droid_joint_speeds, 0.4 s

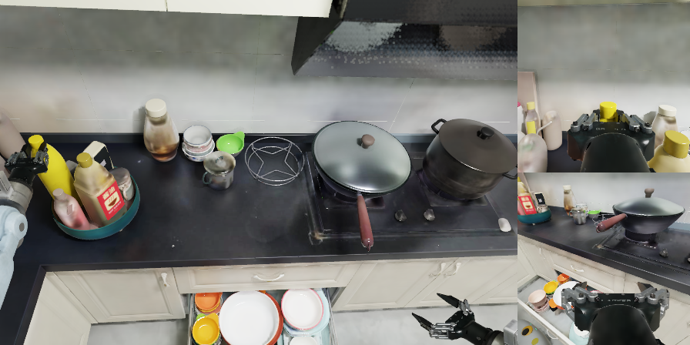R joints -145 33 141 94 56 -36 -75, 316 -544 134, 73 41 -54, 48 -88 -1, 104. L joints 74 41 -43 -77 -130 7 -3, 718 511 345, 99 8 -11, 8 -100 -1, 31. Camera 1 2 1070, 64 -10 -76, -6 -100 7

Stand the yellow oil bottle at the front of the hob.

[-0.19, -0.02, 0.14, 0.12, 0.34, 0.01, 0.23, 0.00, 0.03, 0.12, -0.21, 0.34, -0.04, 0.36, 0.08, 1.00]
